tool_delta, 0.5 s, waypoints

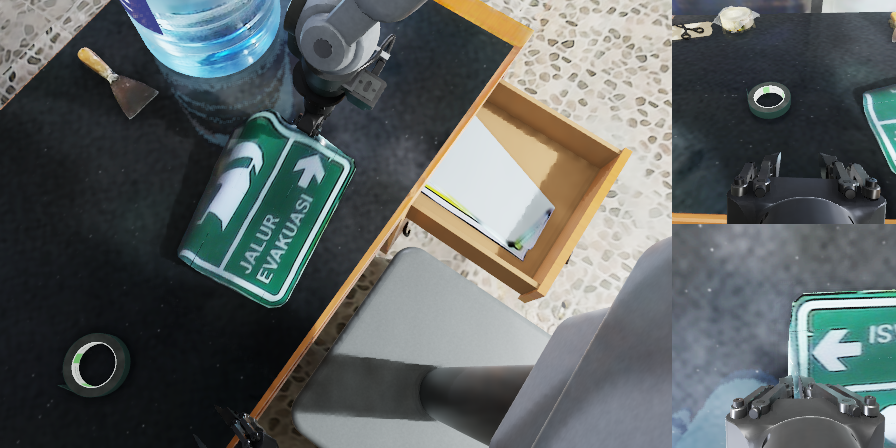R -41 807 393, -14 99 7, -47 0 -88, 9. L -164 706 -69, -59 70 42, 58 0 82, 45. Camera 1247, 0 96 27, 100 0 0

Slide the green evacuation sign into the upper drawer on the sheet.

R610367482510505559491 L500500500500500500501
